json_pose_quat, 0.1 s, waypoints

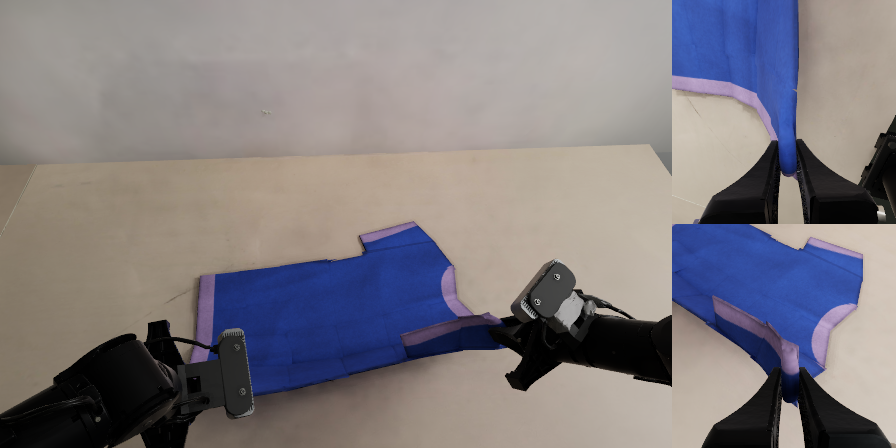R 247 -215 130, 45 45 -77, 68 -73 -3, 12. L 171 214 146, 24 13 -96, -95 -17 -25, 12. Camera 9 28 704, 60 -3 -80, -5 -100 0
{"right": {"position": [0.247, -0.215, 0.130], "rotation": [0.137, -0.877, -0.340, -0.311], "gripper": 0.012}, "left": {"position": [0.171, 0.214, 0.146], "rotation": [0.124, -0.764, 0.632, -0.051], "gripper": 0.012}}

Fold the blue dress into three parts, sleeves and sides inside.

{"right": {"position": [0.217, -0.209, 0.074], "rotation": [0.192, -0.896, -0.343, -0.207], "gripper": 0.008}, "left": {"position": [0.145, 0.207, 0.093], "rotation": [0.064, -0.774, 0.627, 0.065], "gripper": 0.009}}
